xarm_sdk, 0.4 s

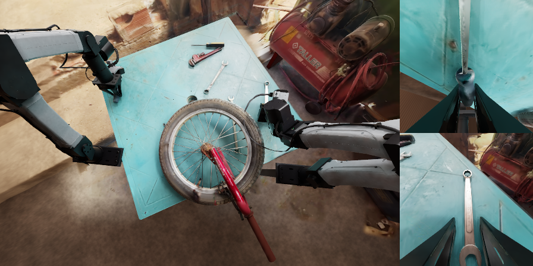R 284 -284 13, 77 1 -64, 1 -100 0, 42. L 289 405 20, -28 1 -96, 0 -100 -1, 25. Camera -11 -45 632, 23 7 -97, 10 -99 -5
right.set_servo_cartesian([283.9, -284.3, 13.2, -179.6, -50.2, 0.4])
right.set_gripper_position(367)
left.set_servo_cartesian([288.6, 404.7, 19.7, -179.7, 16.3, 0.0])
left.set_gripper_position(220)

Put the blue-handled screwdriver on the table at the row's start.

right.set_servo_cartesian([282.2, -285.8, 10.3, -180.5, -49.3, 1.4])
right.set_gripper_position(0)
left.set_servo_cartesian([288.8, 404.7, 20.0, -179.7, 16.1, 0.0])
left.set_gripper_position(418)
